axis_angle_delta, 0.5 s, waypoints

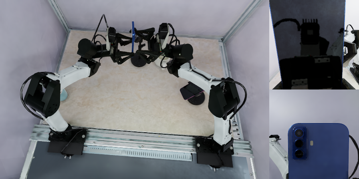R 363 45 389, -8 91 40, 100 9 0, 91. L 369 75 346, 7 -98 21, -100 -6 3, 72. Camera -39 38 883, 36 2 -93, 7 -100 1

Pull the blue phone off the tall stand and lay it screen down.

right position: 0.7 0.3 -0.6; rotation: 0.02 0.72 -0.69 1.8; gripper: 9.2
left position: 0.0 0.0 0.0; rotation: -0.54 -0.73 -0.41 0.5; gripper: 3.1
